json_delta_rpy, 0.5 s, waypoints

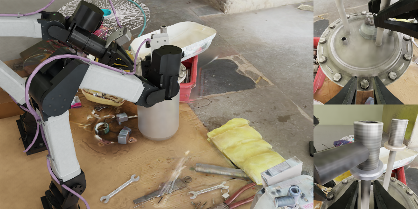R 357 31 299, 25 97 -5, 97 -25 4, 17. L 298 83 260, 76 -35 -55, -44 -90 -2, 19. Camera -86 -905 859, 35 74 -58, 90 -44 0

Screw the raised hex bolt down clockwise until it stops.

{"right": {"position": {"x": -2.0, "y": 3.0, "z": 0.0}, "rotation": {"roll": -0.1, "pitch": -0.4, "yaw": 0.6}, "grip": 0.00}, "left": {"position": {"x": -0.7, "y": 8.1, "z": 6.8}, "rotation": {"roll": -1.2, "pitch": -0.3, "yaw": 25.5}}}
